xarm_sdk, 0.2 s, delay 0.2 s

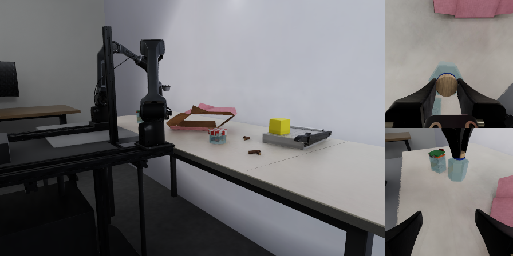R 200 74 68, 33 85 -41, 93 -36 0, 87. L 304 237 110, 4 -13 -99, -83 -56 4, 33. Camera -471 -1174 271, 58 79 -18, 80 -60 -1
right.set_servo_cartesian([200.1, 73.7, 68.5, -179.7, -65.7, 68.4])
right.set_gripper_position(737)
left.set_servo_cartesian([304.1, 237.3, 109.7, 177.5, -7.2, -55.9])
left.set_gripper_position(281)

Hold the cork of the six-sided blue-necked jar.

right.set_servo_cartesian([199.8, 73.6, 68.3, -179.8, -65.5, 68.4])
right.set_gripper_position(749)
left.set_servo_cartesian([264.5, 186.9, 109.9, 178.6, -8.9, -67.4])
left.set_gripper_position(0)
